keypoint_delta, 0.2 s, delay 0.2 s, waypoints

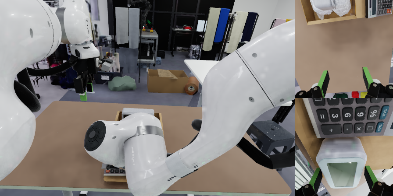R 37 530 423, 41 81 42, 1 -46 89, 88. L -234 335 608, 0 100 0, -2 0 -100, 72. Camera 588, 3 48 87, 100 -5 0

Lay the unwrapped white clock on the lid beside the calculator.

R534426485502499500501499500 L499500501502499502502501493
